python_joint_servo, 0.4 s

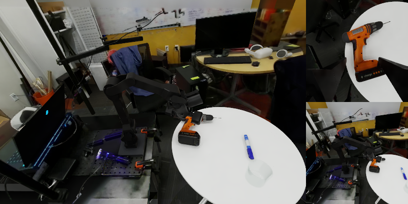R joints 4 91 58 -43 -19 -54, 315 80 130, 22 35 -91, 87 -49 2, 79. Camera 259 -464 706, -15 77 -62, 98 5 -16
arm.servo_j([0.076, 1.582, 1.016, -0.745, -0.337, -0.938])
arm.gripper.move(0.079)

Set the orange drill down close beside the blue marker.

arm.servo_j([0.089, 1.609, 1.016, -0.738, -0.331, -0.963])
